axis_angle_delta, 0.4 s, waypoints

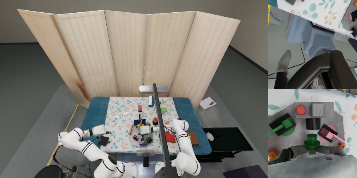R 330 -11 92, -1 20 -98, -6 98 20, 14, tips 2 97 111, -11 114 140, -15 84 77, -31 79 71, -50 84 67. L 259 333 245, -37 -36 -86, 43 -88 18, 89, tips 33 75 140, 45 150 142, 39 79 81, 55 75 68, 71 79 61. Camera -112 74 1216, 70 -1 -72, -2 -100 -1

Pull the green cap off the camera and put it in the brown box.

right position: 1.5 -9.5 2.6; rotation: -0.17 -0.11 -0.98 16.8; gripper: 0.0
left position: 0.0 0.0 0.0; rotation: 0.34 0.23 -0.91 0.1; gripper: 9.4; thumb: 0.0 0.0 0.0; index: 0.0 0.0 0.0
